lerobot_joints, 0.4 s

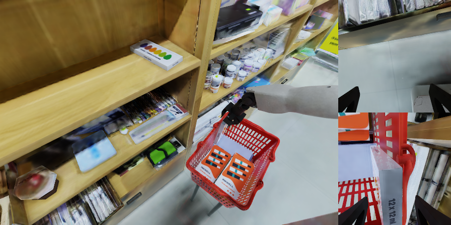R joints -22 -79 56 84 11 12 40, 472 -563 -365, 23 15 -96, 93 24 26, 58. L joints -32 8 0 -99 0 38 0, 314 281 -548, 49 7 -87, -7 -99 -12, 83. Torso joints -252. Base. Head -34 50. Camera 182 17 373, 53 -36 -77, -56 -83 0
{"right_j1.pos": -22.1, "right_j2.pos": -78.5, "right_j3.pos": 56.5, "right_j4.pos": 84.2, "right_j5.pos": 11.5, "right_j6.pos": 12.0, "right_j7.pos": 40.2, "right_grip.pos": 65, "left_j1.pos": -31.8, "left_j2.pos": 8.2, "left_j3.pos": -0.2, "left_j4.pos": -98.5, "left_j5.pos": 0.2, "left_j6.pos": 37.7, "left_j7.pos": -0.4, "left_grip.pos": 92, "t1.pos": -252.4, "forward.pos": 0.0, "left.pos": 0.0, "turn_left.pos": 0.0, "pan.pos": -33.9, "tilt.pos": 50.2}

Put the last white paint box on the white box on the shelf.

{"right_j1.pos": -19.3, "right_j2.pos": -81.2, "right_j3.pos": 57.7, "right_j4.pos": 86.0, "right_j5.pos": 11.5, "right_j6.pos": 12.0, "right_j7.pos": 35.9, "right_grip.pos": 43, "left_j1.pos": -31.8, "left_j2.pos": 8.2, "left_j3.pos": -0.2, "left_j4.pos": -98.5, "left_j5.pos": 0.2, "left_j6.pos": 37.7, "left_j7.pos": -0.4, "left_grip.pos": 92, "t1.pos": -252.4, "forward.pos": 0.0, "left.pos": 0.0, "turn_left.pos": 0.0, "pan.pos": -33.9, "tilt.pos": 50.3}
